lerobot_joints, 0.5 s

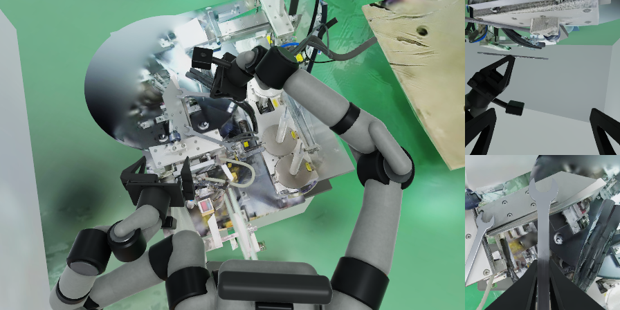R joints -89 17 -44 -89 39 65 -65, 446 127 519, -1 58 -82, 100 -5 -5, 10. L joints 24 71 126 -141 33 -59 -91, 242 215 575, 93 -4 -37, 1 100 -7, 89. Camera -38 58 1284, 39 3 -92, 3 -100 -1
{"right_j1.pos": -88.6, "right_j2.pos": 17.1, "right_j3.pos": -44.0, "right_j4.pos": -88.6, "right_j5.pos": 39.1, "right_j6.pos": 64.9, "right_j7.pos": -64.8, "right_grip.pos": 12, "left_j1.pos": 23.6, "left_j2.pos": 70.6, "left_j3.pos": 126.4, "left_j4.pos": -140.5, "left_j5.pos": 32.8, "left_j6.pos": -58.8, "left_j7.pos": -90.9, "left_grip.pos": 99}

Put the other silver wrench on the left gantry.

{"right_j1.pos": -89.1, "right_j2.pos": 4.5, "right_j3.pos": -45.0, "right_j4.pos": -80.1, "right_j5.pos": 35.2, "right_j6.pos": 62.5, "right_j7.pos": -64.3, "right_grip.pos": 0, "left_j1.pos": 23.6, "left_j2.pos": 70.6, "left_j3.pos": 126.4, "left_j4.pos": -140.5, "left_j5.pos": 32.8, "left_j6.pos": -58.8, "left_j7.pos": -90.9, "left_grip.pos": 99}
